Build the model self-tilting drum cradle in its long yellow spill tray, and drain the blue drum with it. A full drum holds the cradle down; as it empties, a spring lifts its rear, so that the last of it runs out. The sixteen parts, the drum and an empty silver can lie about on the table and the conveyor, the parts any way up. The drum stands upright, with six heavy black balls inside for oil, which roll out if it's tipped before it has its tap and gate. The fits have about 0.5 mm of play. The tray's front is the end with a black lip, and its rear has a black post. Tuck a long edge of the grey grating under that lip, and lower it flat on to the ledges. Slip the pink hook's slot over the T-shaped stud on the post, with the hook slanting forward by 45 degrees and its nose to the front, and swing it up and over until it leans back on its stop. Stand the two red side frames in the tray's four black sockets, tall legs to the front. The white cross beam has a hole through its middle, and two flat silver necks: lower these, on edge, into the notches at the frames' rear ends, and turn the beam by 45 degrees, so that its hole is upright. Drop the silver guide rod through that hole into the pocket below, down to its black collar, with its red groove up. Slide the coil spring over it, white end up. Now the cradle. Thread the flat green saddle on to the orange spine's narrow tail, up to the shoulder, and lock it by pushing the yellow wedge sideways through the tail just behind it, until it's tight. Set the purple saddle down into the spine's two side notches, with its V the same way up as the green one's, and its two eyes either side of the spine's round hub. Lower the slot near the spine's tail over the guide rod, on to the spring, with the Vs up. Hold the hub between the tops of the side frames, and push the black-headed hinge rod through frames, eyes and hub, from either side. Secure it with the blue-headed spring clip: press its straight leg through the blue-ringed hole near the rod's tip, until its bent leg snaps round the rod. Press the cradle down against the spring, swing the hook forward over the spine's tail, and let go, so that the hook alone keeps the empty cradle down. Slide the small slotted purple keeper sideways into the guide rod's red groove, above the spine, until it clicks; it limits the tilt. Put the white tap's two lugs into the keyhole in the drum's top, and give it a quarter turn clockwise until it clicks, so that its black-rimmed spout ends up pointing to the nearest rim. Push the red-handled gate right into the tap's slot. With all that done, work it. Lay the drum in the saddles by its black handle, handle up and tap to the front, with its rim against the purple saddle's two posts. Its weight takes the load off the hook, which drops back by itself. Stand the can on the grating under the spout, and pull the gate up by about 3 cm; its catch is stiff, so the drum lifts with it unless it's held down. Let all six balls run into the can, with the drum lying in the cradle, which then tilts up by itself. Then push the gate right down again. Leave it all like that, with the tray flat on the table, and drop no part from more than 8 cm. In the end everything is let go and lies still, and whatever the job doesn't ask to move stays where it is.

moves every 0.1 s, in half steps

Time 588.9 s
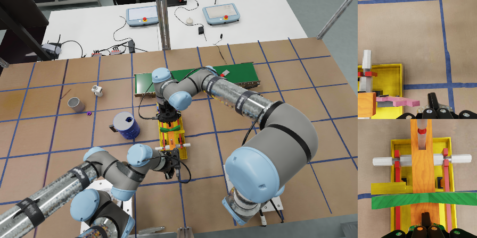C565 R484720345502597476401499490000 L492719289537593504510500401000

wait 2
L499498508
L498496518
L497490524
L495486528
L496482530
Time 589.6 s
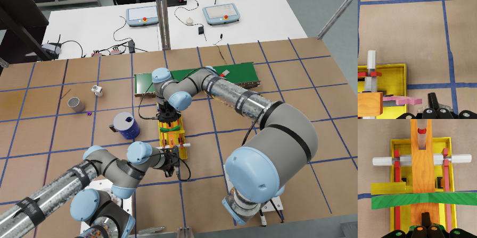C565 R484720345502597476401499490000 L492718291537593504510500401000

L496478532
L496478532
L496478532
L496482530
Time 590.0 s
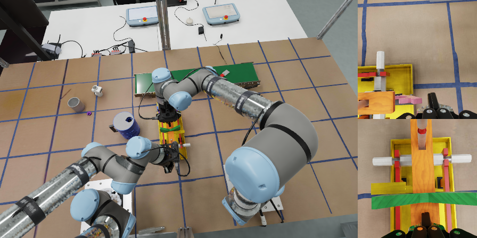C565 R484720345502597476401499490000 L491716296537593504510500401000

L497486526
L498490520
L498492518
L498494514
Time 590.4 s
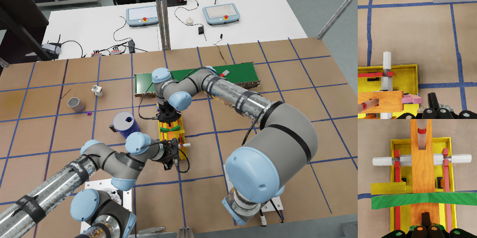C565 R484720345502597476401499490000 L491714298537593504510500401000

L499496510
L499496510
L499496508
L499498508
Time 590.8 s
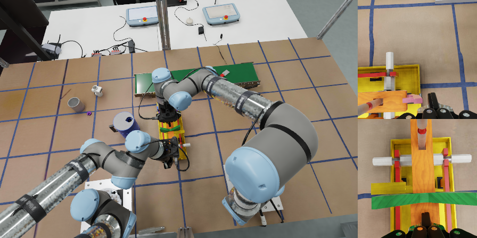C565 R484720345502597476401499490000 L491713300537593504510500401000

L499498508
L499498508
L499498508
L499498508
